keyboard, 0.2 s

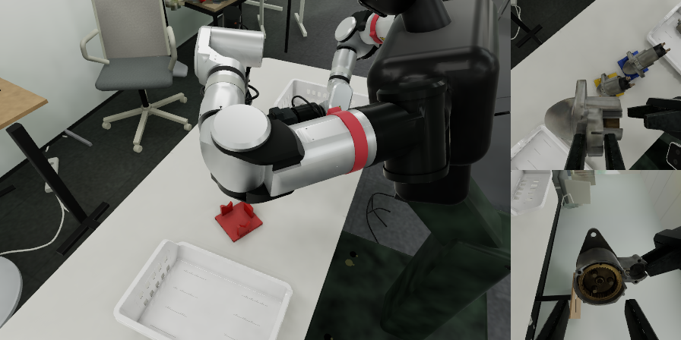R 8 600 717, -93 -1 -38, 1 -100 1, 55. L -72 507 672, -10 92 38, 93 -6 37, 17. Camera 913, 0 73 68, 100 0 0

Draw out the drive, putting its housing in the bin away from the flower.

R> a5 s2 L> x16
